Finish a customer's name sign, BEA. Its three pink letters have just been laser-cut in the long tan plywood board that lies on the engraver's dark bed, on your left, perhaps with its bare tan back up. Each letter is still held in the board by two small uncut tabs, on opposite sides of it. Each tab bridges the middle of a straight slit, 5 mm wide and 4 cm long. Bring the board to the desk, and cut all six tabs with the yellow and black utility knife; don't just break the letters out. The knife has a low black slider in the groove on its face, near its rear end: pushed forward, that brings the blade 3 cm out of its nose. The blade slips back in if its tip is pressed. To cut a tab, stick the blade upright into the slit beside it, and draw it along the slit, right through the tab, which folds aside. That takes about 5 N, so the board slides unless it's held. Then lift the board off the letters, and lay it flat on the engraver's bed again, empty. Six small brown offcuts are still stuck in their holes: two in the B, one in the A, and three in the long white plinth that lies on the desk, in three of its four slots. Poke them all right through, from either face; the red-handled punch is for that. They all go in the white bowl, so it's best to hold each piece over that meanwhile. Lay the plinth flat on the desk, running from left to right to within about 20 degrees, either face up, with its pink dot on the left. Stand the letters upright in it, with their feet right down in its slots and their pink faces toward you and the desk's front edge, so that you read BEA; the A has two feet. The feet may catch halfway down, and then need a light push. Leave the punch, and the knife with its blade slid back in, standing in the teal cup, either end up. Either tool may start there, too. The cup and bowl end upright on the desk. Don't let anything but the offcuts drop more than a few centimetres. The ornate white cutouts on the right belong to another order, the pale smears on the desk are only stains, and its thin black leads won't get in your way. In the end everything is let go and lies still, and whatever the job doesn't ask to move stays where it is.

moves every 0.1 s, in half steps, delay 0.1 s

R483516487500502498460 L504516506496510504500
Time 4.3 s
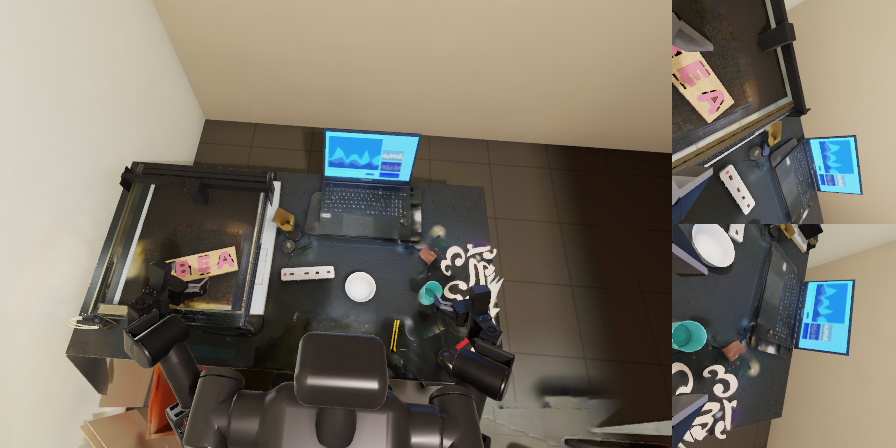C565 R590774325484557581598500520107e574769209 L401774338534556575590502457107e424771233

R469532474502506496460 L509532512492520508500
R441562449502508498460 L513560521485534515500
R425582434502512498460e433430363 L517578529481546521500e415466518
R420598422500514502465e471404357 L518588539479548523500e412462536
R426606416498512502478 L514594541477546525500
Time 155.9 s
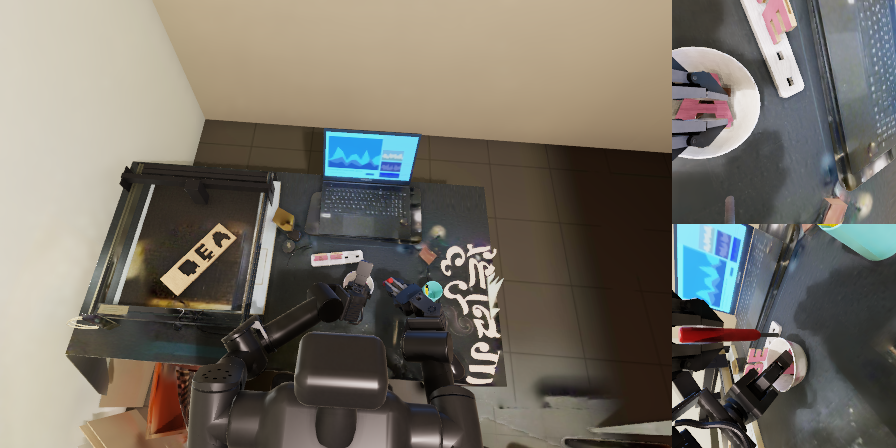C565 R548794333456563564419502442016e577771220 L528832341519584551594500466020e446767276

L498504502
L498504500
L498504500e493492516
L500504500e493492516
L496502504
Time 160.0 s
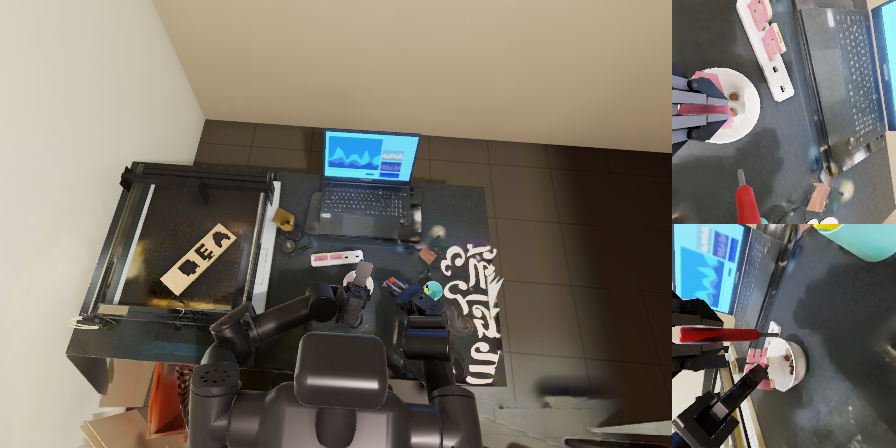C565 R551793333456564563418501442016e579771223 L526816335518583552594500466010e437764280

R604428541496500492490 L474530381504496498490
R622428534493502488490 L480570389500496502490
R629438518489504487490e579462556 L492598416498496502490
R619468484489504487490e563466509 L496594452e515522441
R604498455487504487490 L501578472496498502490e520518457
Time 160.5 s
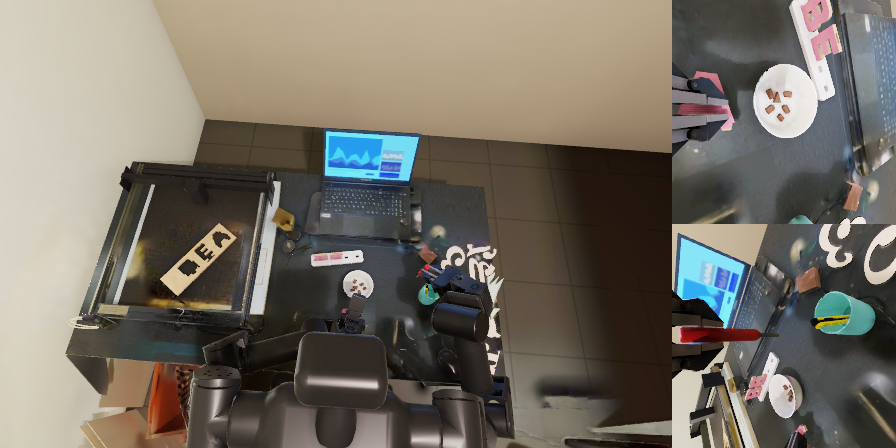C565 R580777338462573557418502443016e598764236 L522832313517581556595502469010e431770265

R568524451488502491490 L499546488
R534532466494500494490 L502524494
R511524481 L504508498
R508512492 L502502498
R504502498 L502502496
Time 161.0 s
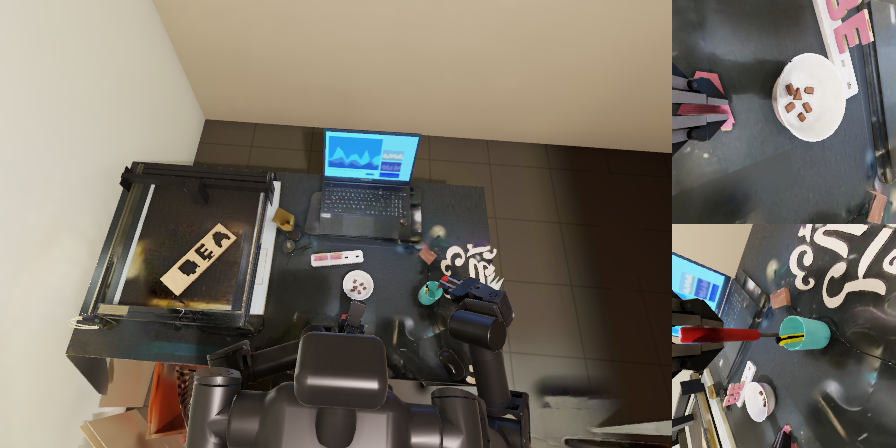C565 R589782330466578553418503443016e603761230 L522838313515582555596502471010e433772261

L502502496
L500502496
L500502496
L502502496
L502502496
L500502496
L500502496
L502502496
L502502496
L500502496
L500502496
L502502496
L502502496
L500502496
L500502496
L502502496
L502502496
L500502496
L500502496
L502502496
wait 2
R506510502500502506490 L500502496500500500514
R514522503501504512490 L500502498500500500506
R512556499499504510490
R506584498
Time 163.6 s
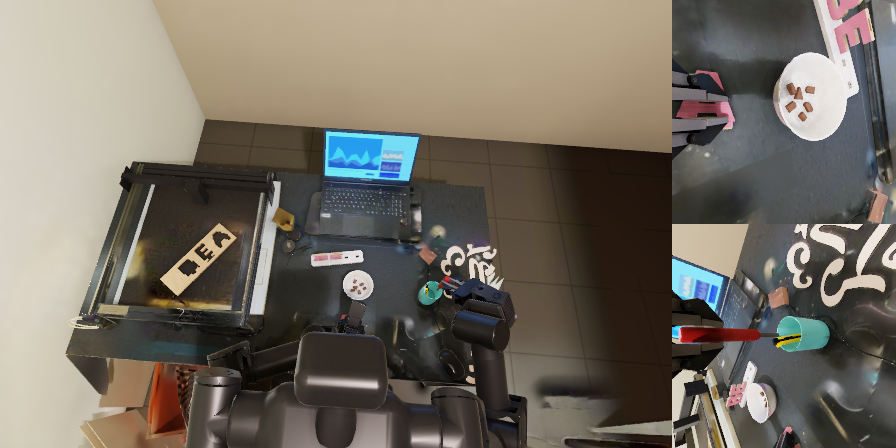C565 R591787331463575554417499444016e599763228 L522838312515582555596502471016e433771261

R500600496 L500492500
R498602494e443526479 L500484500
R496584494e449522487 L500476500502514496500
R494566494 L498472504505528490500
R498540498 L490476508509544486500
